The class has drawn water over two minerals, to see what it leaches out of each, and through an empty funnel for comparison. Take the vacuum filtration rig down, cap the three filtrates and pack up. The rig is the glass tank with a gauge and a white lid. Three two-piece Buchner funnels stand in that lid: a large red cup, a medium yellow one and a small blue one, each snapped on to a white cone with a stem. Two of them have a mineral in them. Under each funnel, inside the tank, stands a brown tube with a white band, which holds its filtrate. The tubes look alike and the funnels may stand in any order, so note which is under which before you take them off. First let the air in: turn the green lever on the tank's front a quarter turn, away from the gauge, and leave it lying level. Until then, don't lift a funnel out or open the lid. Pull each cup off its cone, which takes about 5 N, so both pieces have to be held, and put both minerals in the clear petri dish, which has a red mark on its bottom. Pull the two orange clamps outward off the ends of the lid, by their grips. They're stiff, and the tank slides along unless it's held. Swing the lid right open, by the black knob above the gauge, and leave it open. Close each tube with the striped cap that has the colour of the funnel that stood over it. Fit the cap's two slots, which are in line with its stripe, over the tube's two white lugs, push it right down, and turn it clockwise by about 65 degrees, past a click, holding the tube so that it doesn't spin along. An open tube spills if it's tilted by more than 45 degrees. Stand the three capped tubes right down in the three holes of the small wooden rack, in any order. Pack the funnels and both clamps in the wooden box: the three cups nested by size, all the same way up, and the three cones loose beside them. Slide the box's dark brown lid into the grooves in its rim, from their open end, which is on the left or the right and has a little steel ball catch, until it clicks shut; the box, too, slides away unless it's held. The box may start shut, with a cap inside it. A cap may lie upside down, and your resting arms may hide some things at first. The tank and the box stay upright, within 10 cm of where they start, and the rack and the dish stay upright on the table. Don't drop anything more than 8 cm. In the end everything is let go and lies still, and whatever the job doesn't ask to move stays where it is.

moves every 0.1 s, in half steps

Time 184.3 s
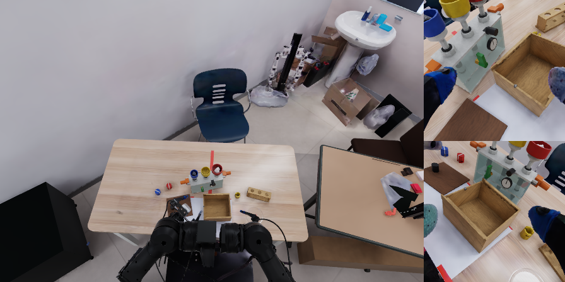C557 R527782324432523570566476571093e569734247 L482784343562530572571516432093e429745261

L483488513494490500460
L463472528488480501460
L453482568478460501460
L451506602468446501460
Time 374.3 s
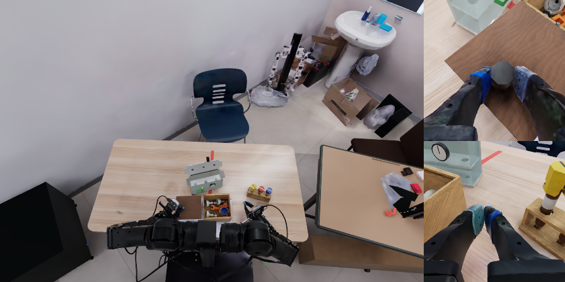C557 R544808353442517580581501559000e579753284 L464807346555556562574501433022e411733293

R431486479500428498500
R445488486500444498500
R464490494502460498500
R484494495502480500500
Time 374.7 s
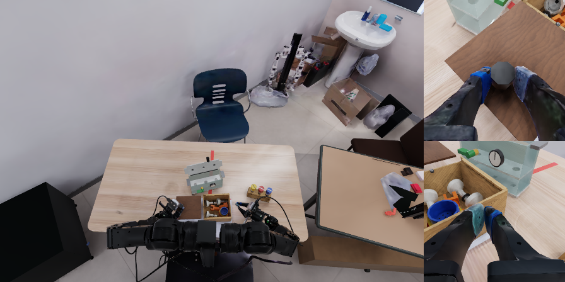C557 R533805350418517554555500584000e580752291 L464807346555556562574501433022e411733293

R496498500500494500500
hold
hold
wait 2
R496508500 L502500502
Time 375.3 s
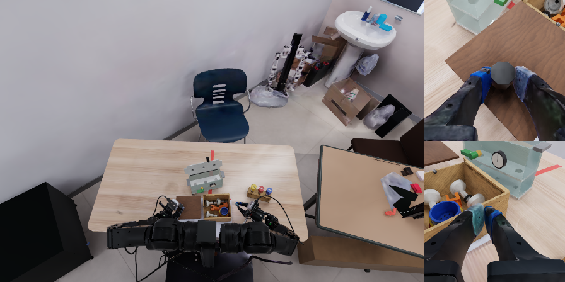C557 R533805350417517553554500584000e580752292 L464807346555556562574501433022e411733293

R494514500 L504502502
R488528499 L508506502
R486536501 L510508504
R486540501 L514506503
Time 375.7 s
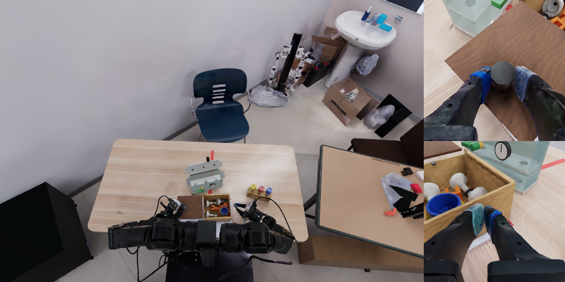C557 R531811349416517552553501585000e576756294 L466808347555556562574501433022e412735293

R488536501 L518504501
R492524500 L518506499
R496514500 L518508499
R500506502 L514508497
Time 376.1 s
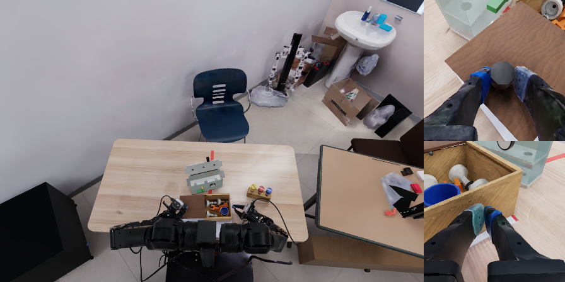C557 R530815349417517552553501585000e572759296 L469808347555555562574502433022e413737293

L508508500
L500506500
L500504500
L498504500
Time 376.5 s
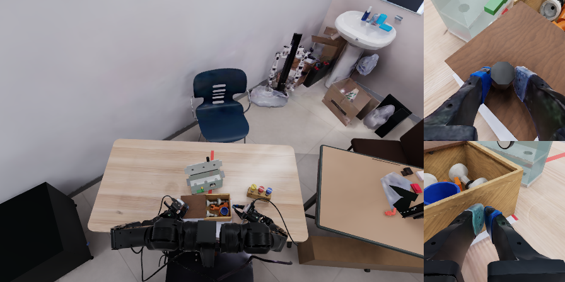C557 R530816349417517553553501584000e572759296 L470809348556555563574502433022e413738294

L498504500
L498504500
L498504498
L498504498
L498504498
L498504498
L498504498
L498502498
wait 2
L504502500
L510502500
L526500501498502500490
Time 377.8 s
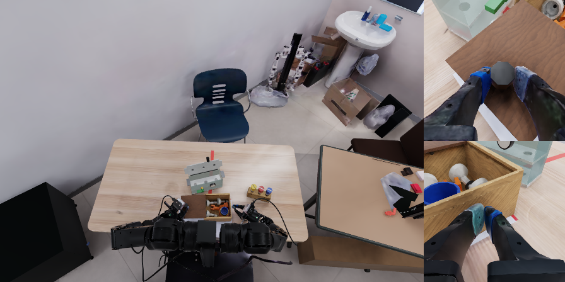C557 R530816349417517553554501584000e572759296 L470809348554556563575502433022e414739294

L542498500
L560496499500504496490
L570496499500504494490
L578496499500504494490
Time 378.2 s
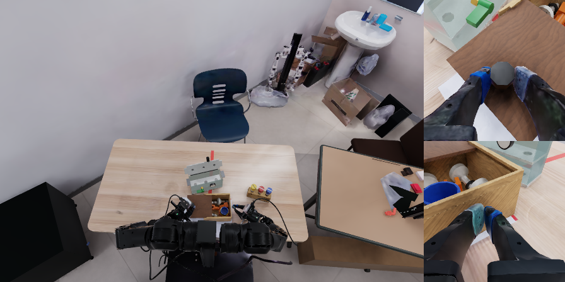C557 R530816350417517553554501584000e572759296 L480809349554556562574502433022e417744295

L580496496500504494490
L582496496500504494490
L584496498500504494490
L576496497500504494490
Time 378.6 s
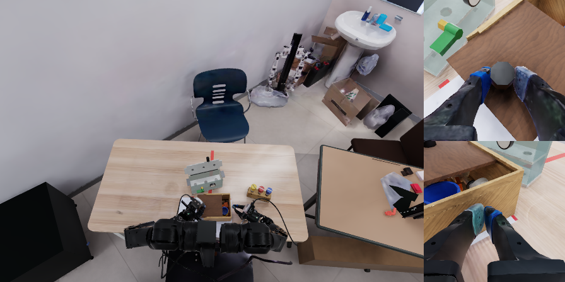C557 R530816350417517553554501584000e572759296 L493809349555556562574502433022e423752297

L566498495500502494490e536538496
L552498498e532530493
L544498496
L532498497
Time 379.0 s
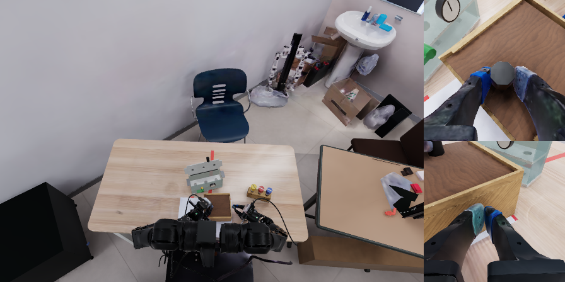C557 R530816350417517553554501584000e572759296 L502809349555555562574501433022e428757297

L526496497
L516496497
L514496495
R496500498 L514496493500504496490
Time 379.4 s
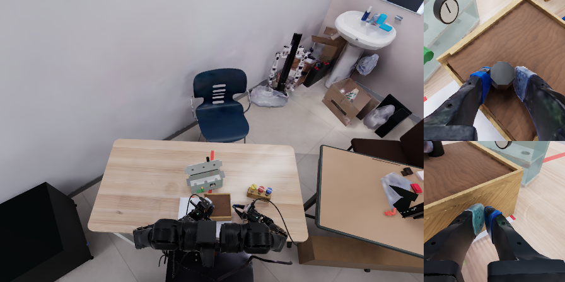C557 R530816350417517553554500584000e572759296 L503809350555555563575502434022e429758297

L514498493500504496490
L514496493500504496490
L514496493498504496490
L514498493500504496490
L514496493500504496490
L514496493500504496490
L514498493500504496490
L514496493500504496490
L514496493500504496490
L514496493500504496490
L510496494500504496490
L508494494500504496490
R512498499 L506492494500504496490
R526498499 L502490496
R554482490498506496500 L504490496500504496514
R579468484496514490500 L504492498500504496514
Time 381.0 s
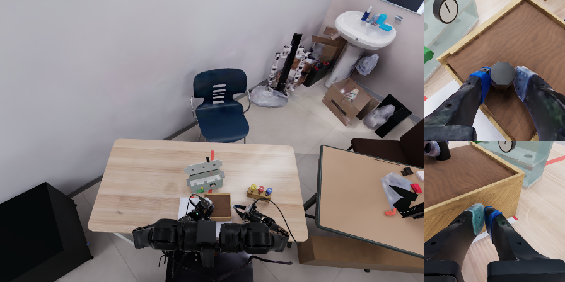C557 R531814348415516551552501586000e573758296 L503809349555556562574502433023e429758297

R588436464491522484500 L500478492500504496513
R578410450489528480500 L491466488
R567394437487528483540 L471444479504502496500
R563390433485526483540 L453432472506502494500
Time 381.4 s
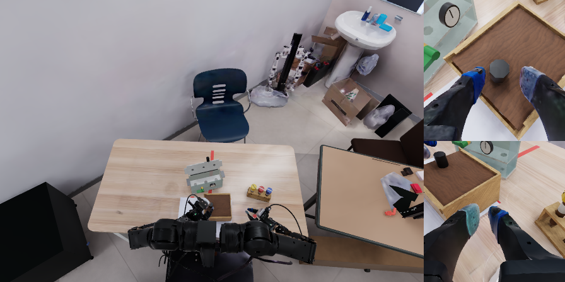C557 R548796337429530564567501574020e591732285 L500803346557555561573501432035e423752296

R553410440483520485540 L417438470508506492500
R546426450485518487531 L393444471510508490500
R533462471491512488518 L373456470508508494500e437364475
R519492485494504492507 L374456468508510492500
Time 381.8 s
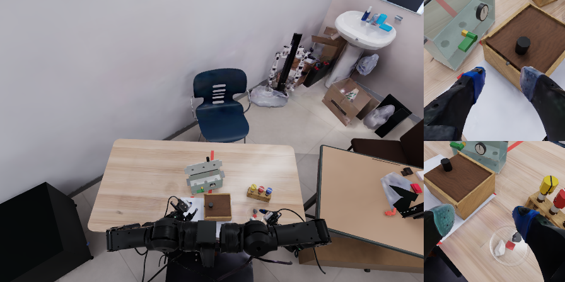C557 R554783329437538568574502568059e595709294 L481793342561549562571500430035e411733291

R516502501500502494500 L376458466506510492524
R516504505500502494500 L372464466504508496524
R516504507500502494500 L397470473504506496514
R516504507502504494500 L421478478502504496500
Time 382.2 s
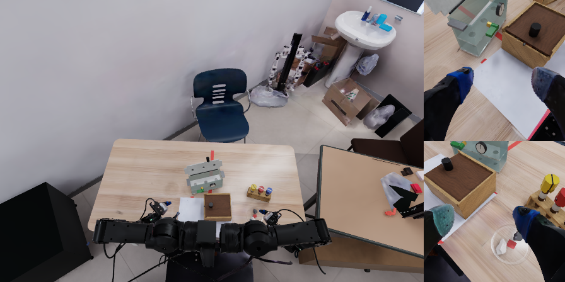C557 R554783329437539568574502567060e595709294 L457785337567542561567501426059e408711294

R516502507502502492500 L461486486
R512502505 L486494495
R508502504 L504494496
R504502502 L506492498
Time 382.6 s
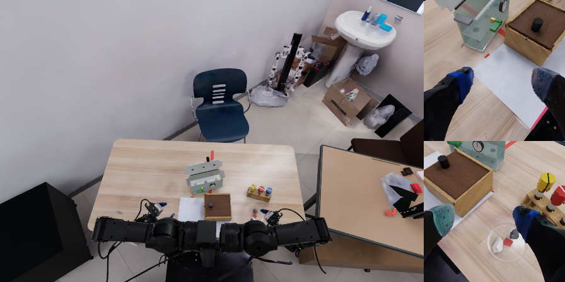C557 R555783329438540568574501567060e595708295 L453785336567542561567501426059e409709295

L506492498
L504492498
L502494498
hold
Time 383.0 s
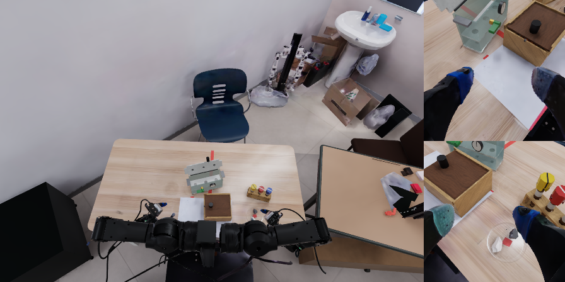C557 R555783329439540568574501567060e595708295 L453784336568541561567500425059e409709295

hold
hold
hold
hold
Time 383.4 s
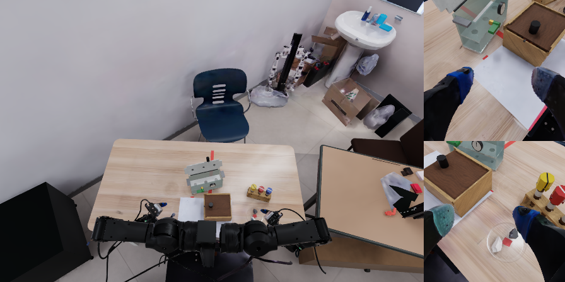C557 R555783329439540568574501567060e595708295 L453784336568541561567500425059e409709295

hold
hold
hold
hold
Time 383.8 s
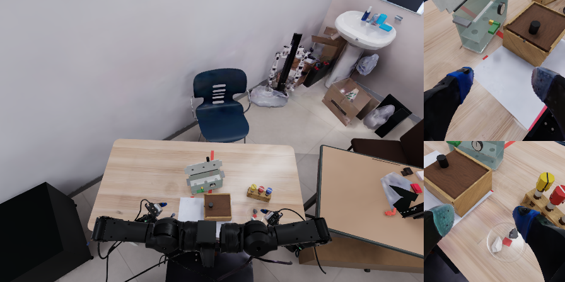C557 R555783329439540568574501567060e595708295 L453784336568541561567500425059e409709295

hold
hold
hold
hold
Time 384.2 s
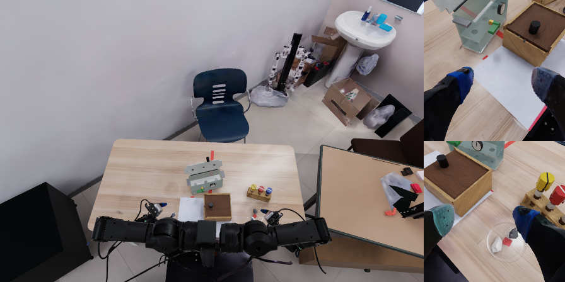C557 R555783329439540568574501567060e595708295 L453784336568541561567500425059e409709295

done
